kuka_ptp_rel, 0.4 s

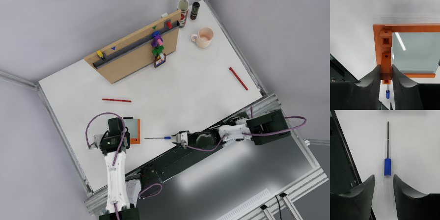R joints 81 87 15 51 15 6, 98 34 42, 41 85 -34, 90 -43 0, 31. L joints -17 79 57 -67 -16 -79, 215 251 93, 11 26 -96, 89 -46 -2, 18. Camera 166 55 958, 10 -6 -99, -49 -87 1

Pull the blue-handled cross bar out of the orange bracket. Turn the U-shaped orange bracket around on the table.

R: PTP_REL {A1 0.30, A2 -2.59, A3 -0.34, A4 -2.32, A5 0.30, A6 0.12}
R: GRIP(30.6)
L: PTP_REL {A1 0.11, A2 -0.15, A3 0.07, A4 -0.58, A5 0.03, A6 -0.33}
L: GRIP(0.0)
